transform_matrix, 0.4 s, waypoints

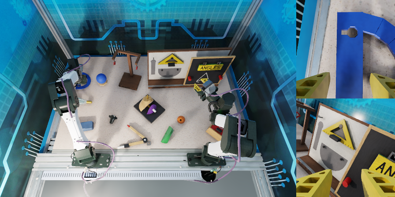R 359 -277 219, 84 53 4, 48 -78 40, 36. L 520 477 35, 43 33 -84, 15 -94 -29, 49. Camera -158 -4 961, 50 0 -87, -1 -100 -1
right matrix: -0.245 0.478 0.844 0.359 0.315 -0.784 0.535 -0.277 0.917 0.397 0.041 0.219; gripper: 0.036
left matrix: 0.890 0.150 0.430 0.520 0.001 -0.945 0.329 0.477 0.455 -0.292 -0.841 0.035; gripper: 0.049

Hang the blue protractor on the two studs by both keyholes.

right matrix: -0.243 0.478 0.844 0.359 0.315 -0.784 0.535 -0.277 0.917 0.396 0.040 0.219
left matrix: 0.879 0.157 0.450 0.528 -0.002 -0.943 0.333 0.482 0.477 -0.293 -0.828 0.028; gripper: 0.050
